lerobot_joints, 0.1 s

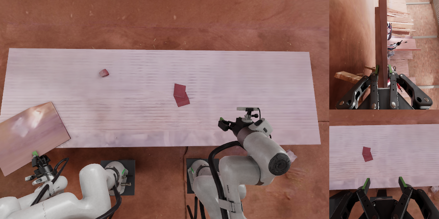R joints -3 -63 -7 -161 -4 126 -6, 344 -362 381, 46 -1 -89, 1 -100 2, 91. L joints 106 52 -3 -123 -106 94 88, 140 845 1, 87 50 0, 0 1 100, 35. Camera 295 3 1132, 13 -5 -99, -1 -100 5
{"right_j1.pos": -3.1, "right_j2.pos": -63.2, "right_j3.pos": -7.1, "right_j4.pos": -161.4, "right_j5.pos": -3.9, "right_j6.pos": 125.7, "right_j7.pos": -5.5, "right_grip.pos": 100, "left_j1.pos": 106.4, "left_j2.pos": 52.2, "left_j3.pos": -3.4, "left_j4.pos": -123.4, "left_j5.pos": -105.7, "left_j6.pos": 94.0, "left_j7.pos": 88.1, "left_grip.pos": 38}

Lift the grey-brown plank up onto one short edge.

{"right_j1.pos": -3.1, "right_j2.pos": -63.2, "right_j3.pos": -7.1, "right_j4.pos": -161.4, "right_j5.pos": -3.9, "right_j6.pos": 125.7, "right_j7.pos": -5.5, "right_grip.pos": 100, "left_j1.pos": 106.4, "left_j2.pos": 51.6, "left_j3.pos": -3.1, "left_j4.pos": -123.2, "left_j5.pos": -105.5, "left_j6.pos": 94.0, "left_j7.pos": 87.4, "left_grip.pos": 0}
